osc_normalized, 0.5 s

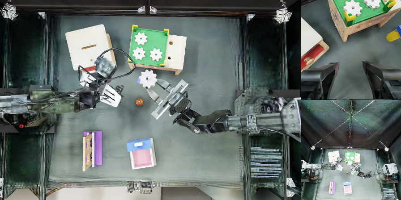R 98 -3 219, 66 75 0, -75 66 0, 17. L 98 112 147, 37 -39 -84, -54 -83 15, 46. Camera -2 2 884, 6 -2 -100, 0 -100 2

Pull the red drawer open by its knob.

[0.000, 0.000, 0.000, 0.000, 0.000, 0.000, 1.00, 0.077, 0.209, -0.064, 0.272, -0.005, 0.483, -0.43]
